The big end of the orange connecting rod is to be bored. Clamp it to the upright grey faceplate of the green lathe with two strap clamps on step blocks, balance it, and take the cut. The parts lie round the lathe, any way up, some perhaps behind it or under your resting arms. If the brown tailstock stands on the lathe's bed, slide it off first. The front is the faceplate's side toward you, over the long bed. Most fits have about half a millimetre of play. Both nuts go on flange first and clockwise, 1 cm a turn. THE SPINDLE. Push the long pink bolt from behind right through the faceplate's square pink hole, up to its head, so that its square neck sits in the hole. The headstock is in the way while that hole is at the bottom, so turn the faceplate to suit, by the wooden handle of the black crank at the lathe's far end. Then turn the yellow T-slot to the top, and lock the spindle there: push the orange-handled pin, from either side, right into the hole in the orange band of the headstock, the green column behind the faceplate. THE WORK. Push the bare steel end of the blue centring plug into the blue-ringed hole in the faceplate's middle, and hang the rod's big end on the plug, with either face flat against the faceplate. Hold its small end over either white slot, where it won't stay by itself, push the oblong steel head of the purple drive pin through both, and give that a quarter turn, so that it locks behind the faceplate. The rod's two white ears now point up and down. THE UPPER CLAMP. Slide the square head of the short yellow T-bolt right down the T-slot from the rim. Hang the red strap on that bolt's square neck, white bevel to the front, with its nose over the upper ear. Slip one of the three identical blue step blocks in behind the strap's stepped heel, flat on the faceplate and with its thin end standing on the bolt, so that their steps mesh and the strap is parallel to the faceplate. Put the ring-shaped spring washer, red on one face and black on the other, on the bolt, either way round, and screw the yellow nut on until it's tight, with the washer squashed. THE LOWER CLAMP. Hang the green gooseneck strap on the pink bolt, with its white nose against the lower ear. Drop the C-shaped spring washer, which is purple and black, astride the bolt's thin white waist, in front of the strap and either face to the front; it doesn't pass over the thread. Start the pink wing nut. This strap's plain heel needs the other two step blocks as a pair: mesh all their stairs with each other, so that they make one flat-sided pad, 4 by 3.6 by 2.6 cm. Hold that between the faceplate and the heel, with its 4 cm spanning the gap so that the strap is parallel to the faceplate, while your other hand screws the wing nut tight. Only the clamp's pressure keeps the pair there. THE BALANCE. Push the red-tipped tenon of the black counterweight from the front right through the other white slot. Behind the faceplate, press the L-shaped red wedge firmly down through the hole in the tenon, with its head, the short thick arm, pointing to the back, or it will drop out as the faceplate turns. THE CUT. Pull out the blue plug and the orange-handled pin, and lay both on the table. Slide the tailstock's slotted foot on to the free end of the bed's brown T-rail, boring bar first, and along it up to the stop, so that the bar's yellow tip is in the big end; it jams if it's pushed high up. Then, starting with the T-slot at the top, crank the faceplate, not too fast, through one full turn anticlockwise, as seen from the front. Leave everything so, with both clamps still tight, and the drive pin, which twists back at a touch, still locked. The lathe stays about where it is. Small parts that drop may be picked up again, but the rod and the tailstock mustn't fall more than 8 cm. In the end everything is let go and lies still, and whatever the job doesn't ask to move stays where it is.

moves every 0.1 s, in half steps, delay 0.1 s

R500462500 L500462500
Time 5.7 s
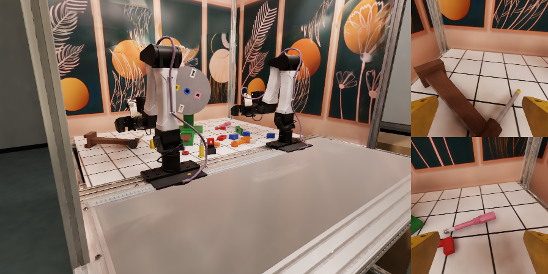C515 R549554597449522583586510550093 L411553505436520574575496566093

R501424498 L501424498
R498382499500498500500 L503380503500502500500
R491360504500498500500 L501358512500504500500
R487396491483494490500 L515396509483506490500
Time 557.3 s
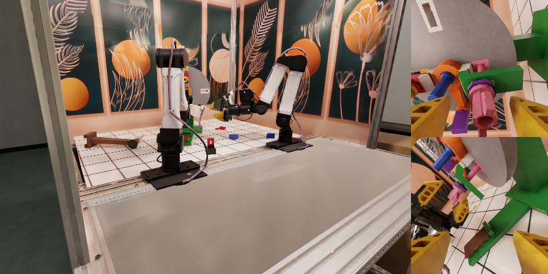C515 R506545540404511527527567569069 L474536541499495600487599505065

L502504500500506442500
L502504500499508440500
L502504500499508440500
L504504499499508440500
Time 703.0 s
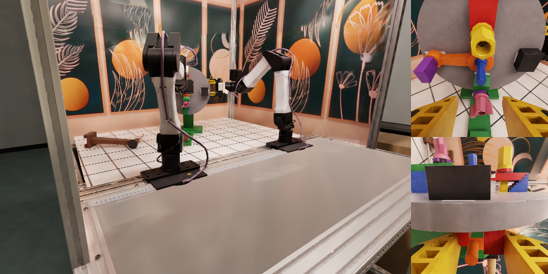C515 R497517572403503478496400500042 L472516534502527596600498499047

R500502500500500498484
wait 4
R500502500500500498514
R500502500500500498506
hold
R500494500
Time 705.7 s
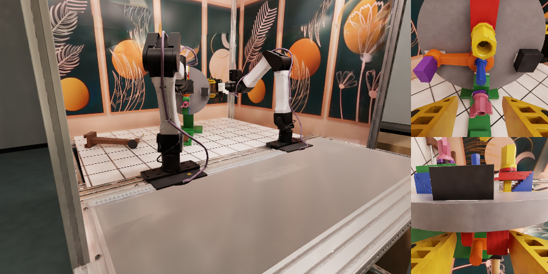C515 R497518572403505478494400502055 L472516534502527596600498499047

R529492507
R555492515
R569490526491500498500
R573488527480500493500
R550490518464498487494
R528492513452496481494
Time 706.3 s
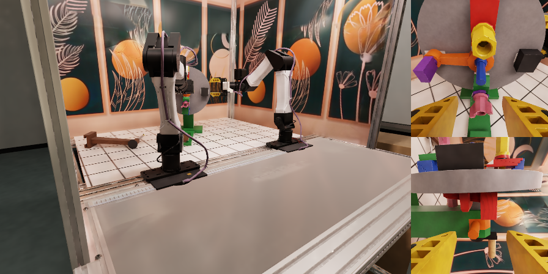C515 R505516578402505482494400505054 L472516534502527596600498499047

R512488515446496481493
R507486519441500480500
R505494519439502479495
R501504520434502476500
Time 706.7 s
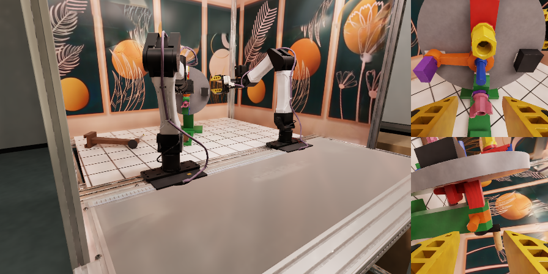C515 R506513582402509482487404524046 L472516534502527596600498499047

R497508519434504476500
R493514520431504474500
R493522522429506473500
R494524524429508473500
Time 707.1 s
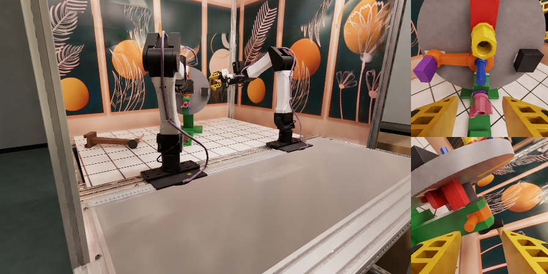C515 R504509584403513480480414546044 L472516534502527596600498499047

R494522524431510472500
R496522524433512472500
R495522522433512472500
R495524522433514472500
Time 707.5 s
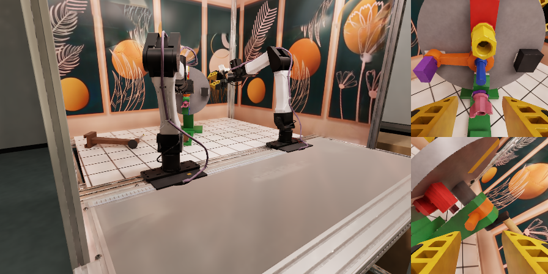C515 R503508587404517480474431568044 L472516534502527596600498499047

R497526519431514472500
R496526517433514472500
R498526515433514472500
R498526515433514472500
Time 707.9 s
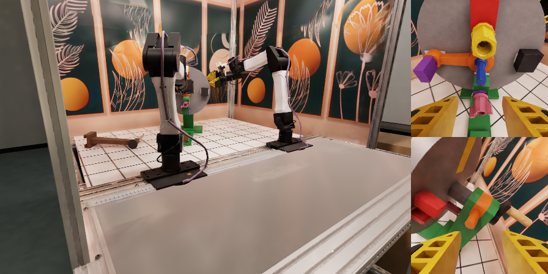C515 R502508590405523481472454584044 L472516534502527596600498499047

R499526513433514472500
R501528510433514472500
R501528506433514472500
R501528504433516472500
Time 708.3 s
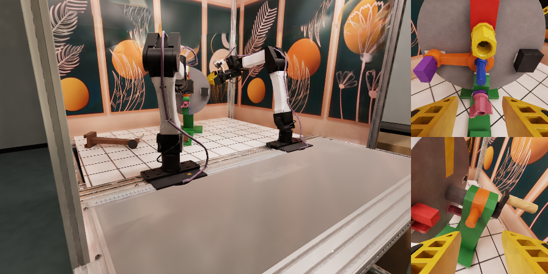C515 R501507592406529481474479594044 L472516534502527596600498499047

R503528503433516474500
R502528501435516473500
R502528500435516473500
R500528498435516473500
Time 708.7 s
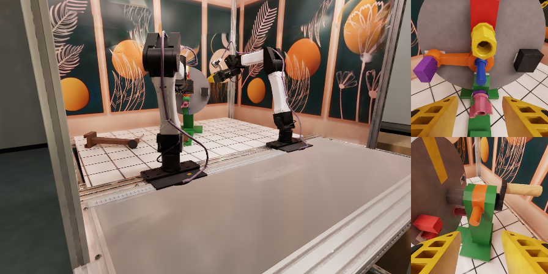C515 R502508593408534480481506598044 L472516534502527596600498499047

R496530493435516473500
R493530489435514473500
R488532486445512477500
R484532486456508480500
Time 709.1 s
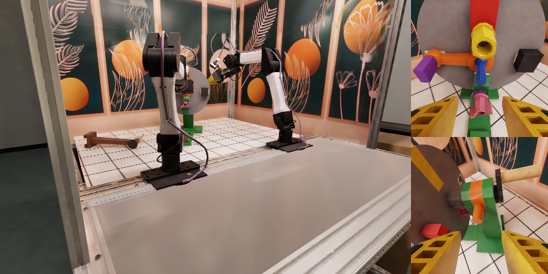C515 R501509593410539478492534594044 L472516534502527596600498499047

R481532484463506485500
R481528488470506487500
R479528491473506490500
R482524492477504491500
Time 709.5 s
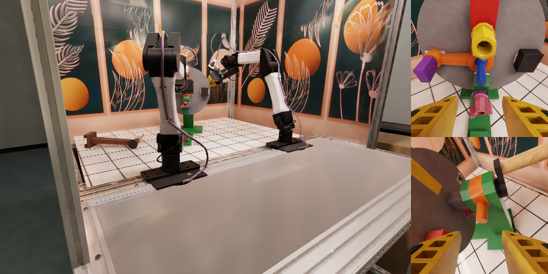C515 R500511591412542477497544590044 L472516534502527596600498499047

R484522496482502494500
R487520499484500496500
R492518500487500497500
R492516500489500499500
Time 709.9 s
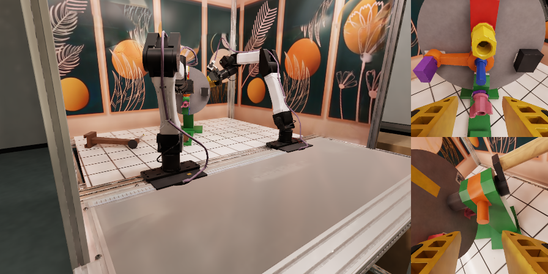C515 R498512591413542476500549587044 L472516534502527596600498499047

R493516498491500498500
R493516498491498498500
R493514498491498498500
R493512498494498500500
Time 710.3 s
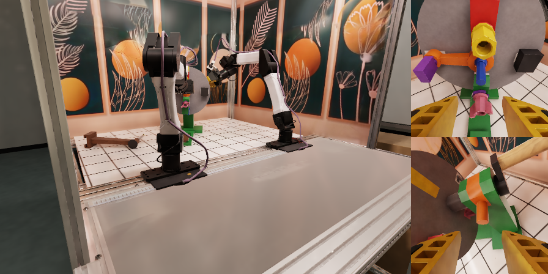C515 R498512591413543476501550586044 L472516534502527596600498499047

R497502497
R499494496
R501492496
R501492496
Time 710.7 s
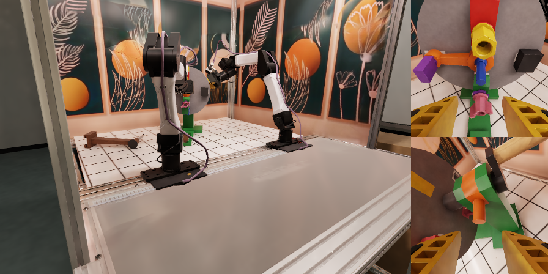C515 R497515591413543475501552585044 L472516534502527596600498499047

R501492496
R501492496
R501494496
R501494498
R501496498
R502496500
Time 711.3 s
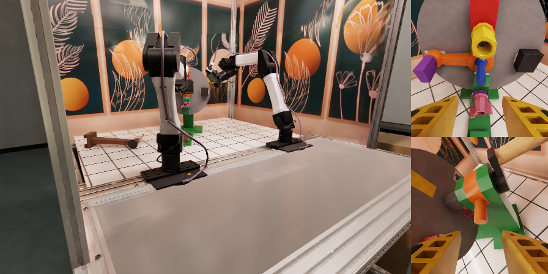C515 R497514591413542474500553585044 L472516534502527596600498499047

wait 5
L500502506
L501504512
L503504518500500502500
L502506522
L503500526
L505492528505500503500
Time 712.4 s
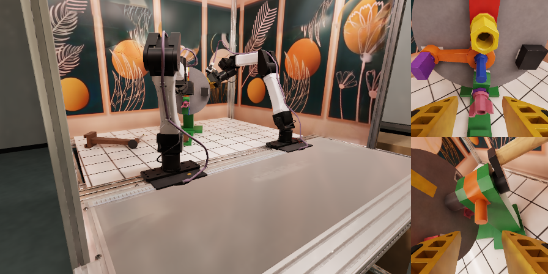C515 R497514590413542474500553585044 L472519535502529596600498499047

L505486528507500504500
L505486528507500504500
L505488528507500504500
L506488530508500506500
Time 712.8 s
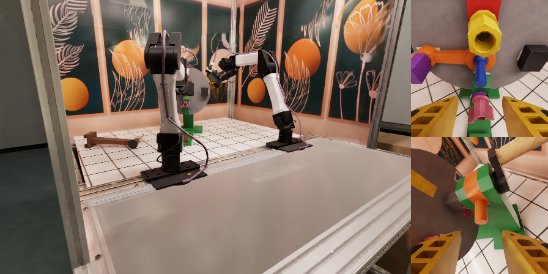C515 R497514590413542474500553585044 L473520537502530596600498499047

L506490530508500506500
L505490528508500506500
L503488528507498504500
L501488529507498504500
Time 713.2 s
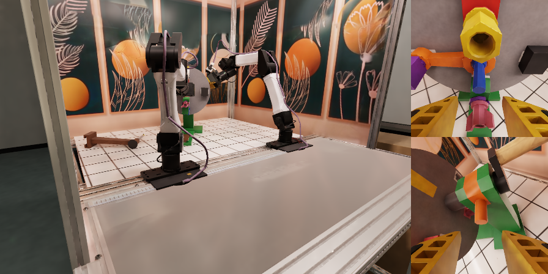C515 R497514590413542474500553585044 L473520540502529596600499498047

L499488529507498504500
L499490529505500505500
L499492527505500505500
L499492527505500505500
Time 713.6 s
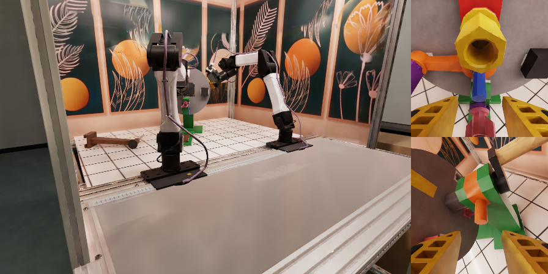C515 R497514590413542474500553585044 L473521543502529596600500498047

L499494527505498503500
L499494529505498503500
L499494529507498502500
L497492521507498502500
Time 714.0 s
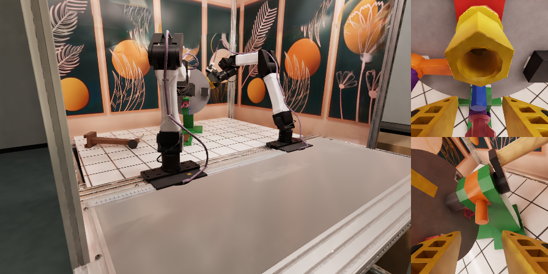C515 R497514590413542474500553585044 L474521546502529596600500498047

L498492515507498502500
L497490513507498502500
L497490513505498503500
L497492511
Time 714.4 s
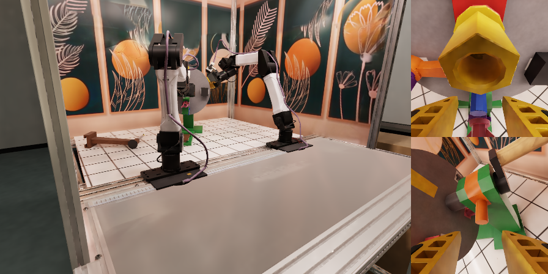C515 R497514590413542474500553585044 L474521547502529596600500498047

L497492511
L498496509
L498496507
L499496502
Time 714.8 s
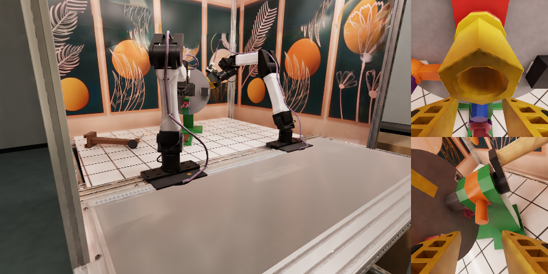C515 R497514590413542474500553585044 L473521548501528596600501499047

L500496502
hold
hold
L502500500500502500460
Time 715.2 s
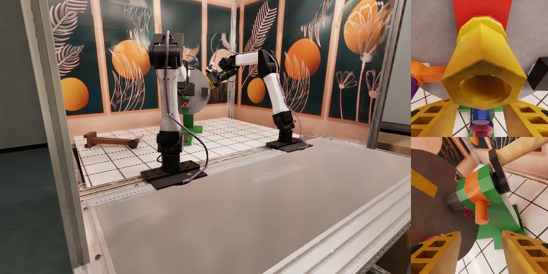C515 R497514590413542474500553585044 L473520549501527596600501499047

L502502500500502500460
L502502500500502500480
L502502500500502500492
L502502500500502500492
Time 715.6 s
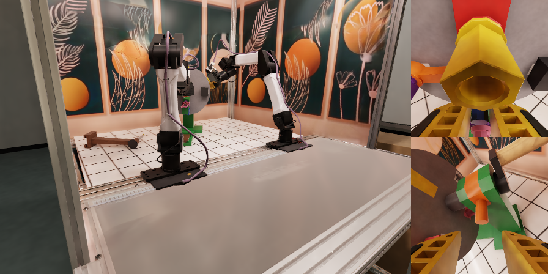C515 R497514590413542474500553585044 L473520549501527596600502499016

L502502500500502500492
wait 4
L500506498
L501510496496500499490
L501510489
L502510483
L500510477
L501510471
L502510467
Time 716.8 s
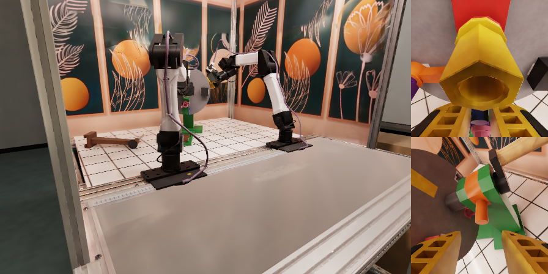C515 R497514590413542474500553585044 L473520549501527596600502499016

L501510465
L500510461
L502510458
L500510461
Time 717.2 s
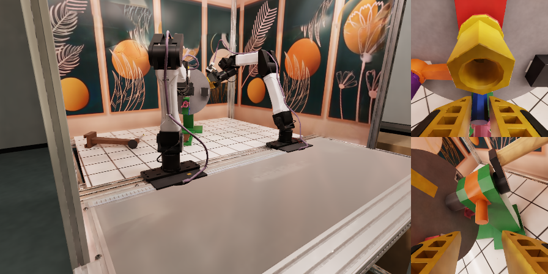C515 R497514590413542474500553585044 L473520546501526597600502499016

L500508461
L502508460
L502508467
L502506467496500499490
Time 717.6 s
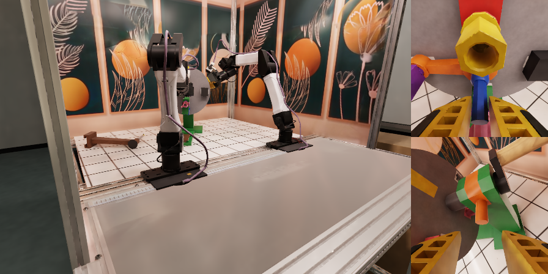C515 R497514590413542474500553585044 L473520543501526597600502499016

L502506467
L503504462
L503502462498500499490
L503498464
